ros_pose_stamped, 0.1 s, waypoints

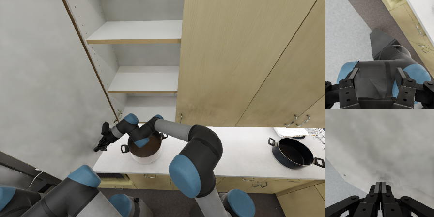R 283 461 437, -36 79 -49, 93 26 -26, 1. L -17 435 517, 4 -11 -99, 75 -65 10, 50. Camera -83 62 1161, 68 0 -73, -3 -100 -2
right_pose: {position: {x: 0.2834, y: 0.4607, z: 0.4365}, orientation: {x: -0.571, y: -0.649, z: -0.206, w: 0.459}}
right_gripper: {position: 0.0010}
left_pose: {position: {x: -0.0167, y: 0.4349, z: 0.5173}, orientation: {x: 0.908, y: 0.415, z: -0.003, w: 0.059}}
left_gripper: {position: 0.0501}

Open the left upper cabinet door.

right_pose: {position: {x: 0.2832, y: 0.4658, z: 0.4345}, orientation: {x: -0.570, y: -0.652, z: -0.203, w: 0.457}}
right_gripper: {position: 0.0000}
left_pose: {position: {x: -0.0160, y: 0.4348, z: 0.5169}, orientation: {x: 0.909, y: 0.411, z: 0.000, w: 0.059}}
left_gripper: {position: 0.0500}
